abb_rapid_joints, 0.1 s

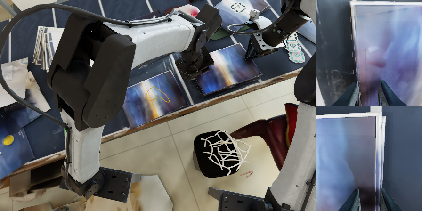R joints -2 146 129 -75 -17 -31, 483 -203 28, -2 29 -96, 47 -84 -26, 22. L joints -31 125 92 -44 7 -62, 388 -28 29, 14 -22 -97, 48 -84 26, 22. Camera 58 1 562, 34 15 -93, 17 -98 -9
T_ROB_R: MoveAbsJ [-2.4,145.6,128.5,-74.9,-16.6,-31.1], vmax, fine, tool0;
T_ROB_R: g_MoveTo 22.1;
T_ROB_L: MoveAbsJ [-31.0,124.7,92.0,-43.5,6.7,-61.7], vmax, fine, tool0;
T_ROB_L: g_MoveTo 21.7;

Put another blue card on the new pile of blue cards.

T_ROB_R: MoveAbsJ [-3.3,146.0,129.1,-70.9,-12.5,-31.5], vmax, fine, tool0;
T_ROB_R: g_MoveTo 21.2;
T_ROB_L: MoveAbsJ [-30.3,124.0,88.9,-48.2,4.1,-61.4], vmax, fine, tool0;
T_ROB_L: g_MoveTo 21.0;
